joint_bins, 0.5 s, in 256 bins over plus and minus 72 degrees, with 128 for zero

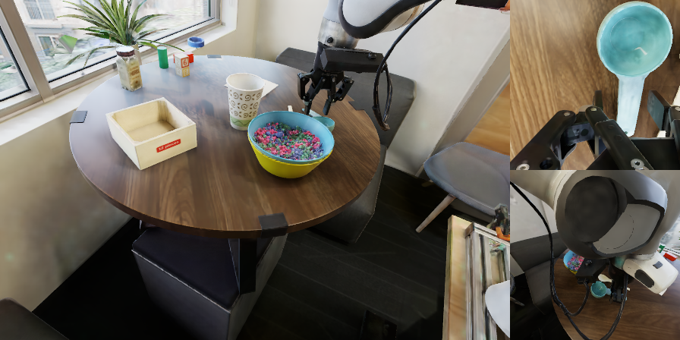R joints -10 10 -4 -114 2 125 34, 575 -137 32, 1 2 -100, 77 64 2, 49. Camera 413 519 393, 32 -67 -67, -85 -51 10

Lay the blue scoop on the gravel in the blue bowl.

128 128 128 128 128 128 128 141
